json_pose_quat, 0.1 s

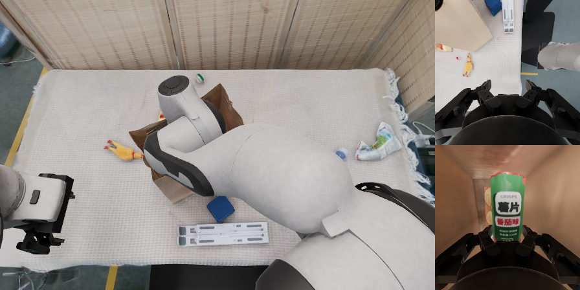R 500 66 83, -15 -9 -99, -84 -52 17, 71. L 280 320 291, -4 -1 -100, -100 -2 4, 85. Camera 216 -14 871, 39 2 -92, 4 -100 -1
{"right": {"position": [0.500, 0.066, 0.083], "rotation": [0.075, 0.871, -0.483, -0.043], "gripper": 0.071}, "left": {"position": [0.280, 0.320, 0.291], "rotation": [0.017, 0.714, -0.699, -0.008], "gripper": 0.085}}

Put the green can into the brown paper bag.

{"right": {"position": [0.496, 0.064, 0.135], "rotation": [0.075, 0.873, -0.480, -0.044]}}
